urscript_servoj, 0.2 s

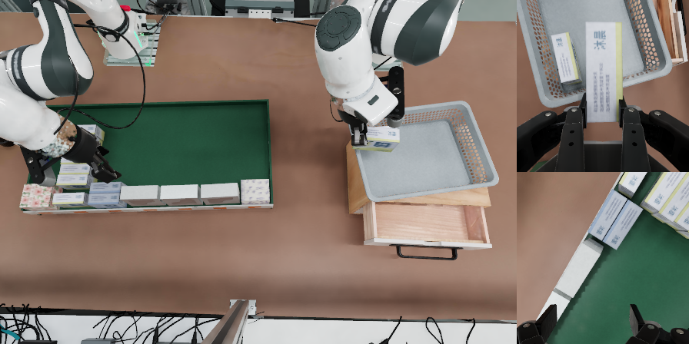R joints 19 14 -8 -99 11 114 63, 610 -354 298, -2 14 -99, -82 -56 -6, 81. L joints -27 13 -5 -90 22 93 -120, 549 295 382, 7 40 -91, 99 -12 3, 33. Camera 880 48 1071, -32 -1 -95, -2 100 0
servoj([0.3344, 0.2396, -0.1319, -1.7284, 0.1984, 1.9838, 1.0995]) # right
rq_move(23) # right
servoj([-0.4660, 0.2205, -0.0915, -1.5774, 0.3858, 1.6275, -2.0945]) # left
rq_move(159) # left

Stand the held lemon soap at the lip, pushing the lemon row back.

servoj([0.3874, 0.1918, -0.0830, -1.7033, 0.1667, 1.8982, 1.0407]) # right
rq_move(22) # right
servoj([-0.5564, 0.1868, -0.1774, -1.6783, 0.5204, 1.7446, -1.9389]) # left
rq_move(254) # left
